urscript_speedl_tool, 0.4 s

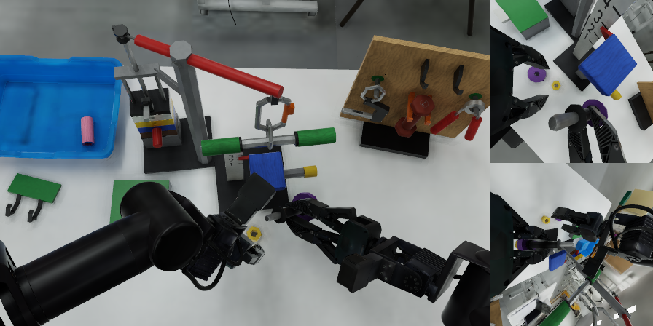R 90 869 212, -75 43 51, 21 -58 79, 19. L -9 953 180, 18 96 22, 78 0 -63, 69. Camera 1012, 0 94 33, 100 0 0

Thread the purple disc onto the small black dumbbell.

speedl(in_tool([0.000, 0.000, 0.000, 0.00, 0.00, 0.00]), a=5) # right
rq_move(245) # right
speedl(in_tool([-0.086, -0.051, -0.027, 0.04, -0.24, -0.10]), a=5) # left
rq_move(58) # left
